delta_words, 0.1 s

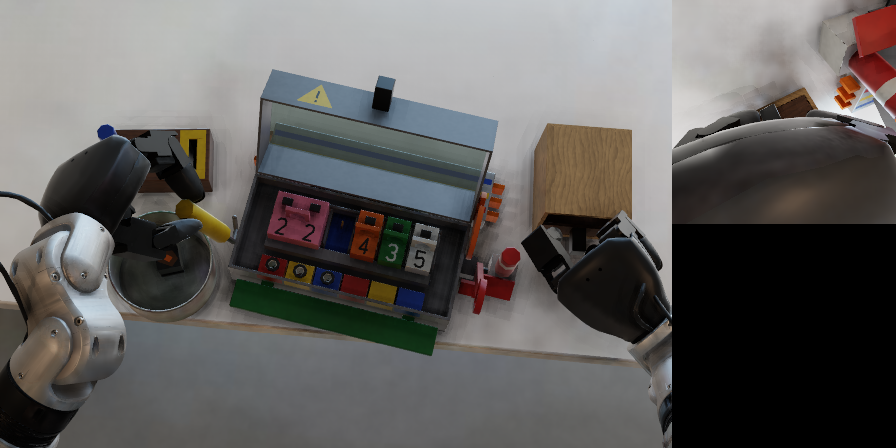R 231 983 289, -16 78 60, -88 -39 27, 36, tips -30 59 135, -30 99 127, -56 38 53. L -119 817 267, 76 66 0, 1 0 100, 15, tips 28 72 126, 28 93 123, 58 42 50. Camera 1020, 0 95 30, 100 0 0

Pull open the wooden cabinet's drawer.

R right 3 down 5 tipright 1 close 5t500500500i500499500 L right 33 down 4 away 11 tipnear 1 cw 9 tipright 1 close 15t500500500i500500500m500500500
